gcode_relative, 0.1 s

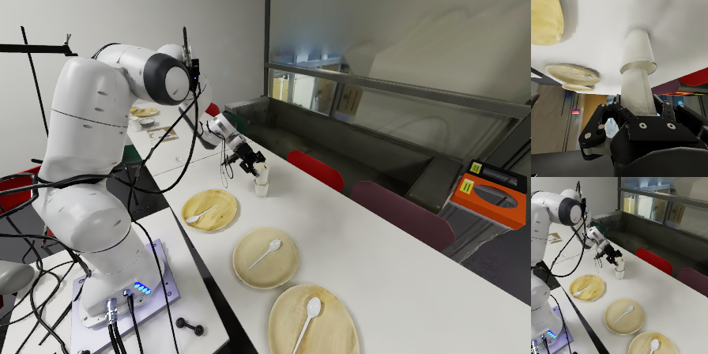R 579 111 150, 23 -79 -57, 96 29 -1, 70. Camera 152 -455 681, 49 62 -62, 80 -60 2

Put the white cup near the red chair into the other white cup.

G91 G1 X-0.1 Y0.1 Z-5.6 A0.0 B0.0 C0.0 S70.5
